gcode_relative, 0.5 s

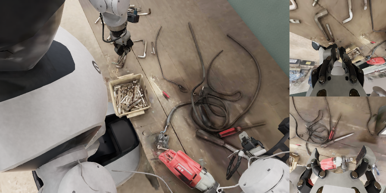R 460 -348 220, 55 14 -82, 26 -97 1, 120. L 259 197 96, 4 -14 -99, 62 -77 13, 7. Camera 145 -233 775, 14 30 -94, 91 -42 0

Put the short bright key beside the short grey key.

T2 G91 G1 X4.4 Y62.0 Z0.0 A2.6 B1.0 C5.4 S0.0
